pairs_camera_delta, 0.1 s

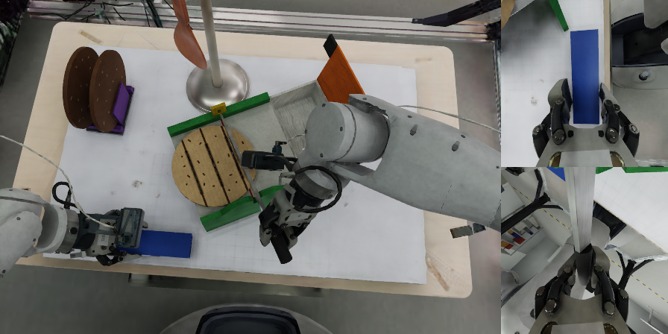R 30 124 727, -43 68 59, 82 3 57, 13. L -222 149 866, 66 24 71, -8 96 -26, 53. Camera 906, 0 -31 -95

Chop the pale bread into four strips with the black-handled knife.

R: position x=+0 y=+0 z=+0 rotation rx=+0.1 ry=+0.0 rz=+0.0 grip=-13 | L: position x=+1 y=+4 z=+7 rotation rx=+0.0 ry=+0.1 rz=+0.0 grip=-41
